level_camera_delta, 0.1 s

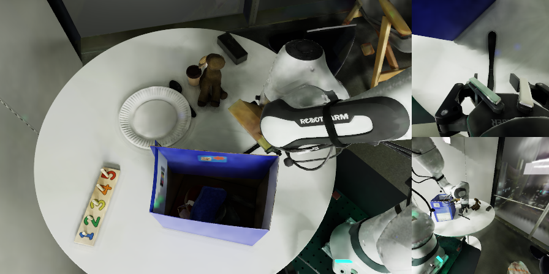R 157 751 369, -8 99 -6, -60 0 80, 72. Camera 805, 1 89 45, 100 -1 0

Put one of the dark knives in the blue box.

R498502500499500501499
